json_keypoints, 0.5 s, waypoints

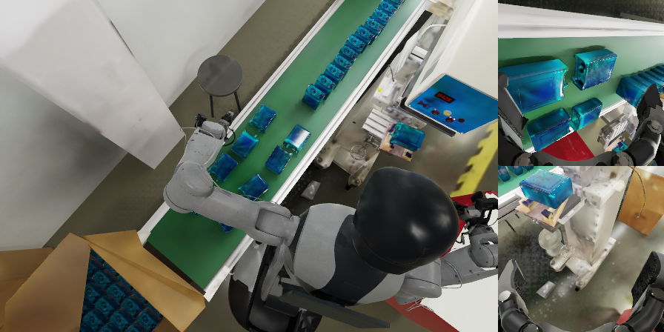R 360 -452 239, 89 36 -28, 38 -93 1, 121. L 379 531 160, 59 -3 -81, 80 -10 59, 120. Camera -46 295 1290, 23 8 -97, 31 -95 0
{"right": {"points": [252.6, -494.6, 272.6, 333.2, -386.6, 238.5, 386.0, -516.9, 239.9]}, "left": {"points": [308.5, 535.3, 256.9, 435.3, 524.5, 201.1, 322.9, 538.2, 118.7]}}

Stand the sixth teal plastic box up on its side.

{"left": {"points": [351.7, 483.5, 257.3, 443.8, 408.4, 185.2, 367.5, 507.2, 121.3]}}
